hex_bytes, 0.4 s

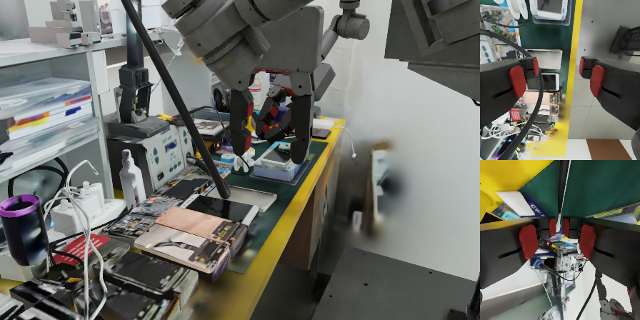R 79 414 1143, -54 72 -45, 65 0 -76, 25. L 65 306 763, 1 100 0, 92 -1 -40, 106. Camera 438, 0 39 92, 100 0 0

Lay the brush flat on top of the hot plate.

7FD7F67FB8087F87FCC4F80080080080080080000F
